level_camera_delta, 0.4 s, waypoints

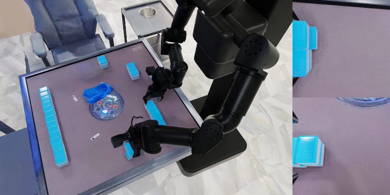R 28 1031 689, -24 96 -11, 89 27 37, 76. L -78 1087 427, -24 97 -11, -42 0 91, 73. Camera 1116, 0 82 57, 100 0 0

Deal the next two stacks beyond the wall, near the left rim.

R503500496500500500499 L500501499500500500487
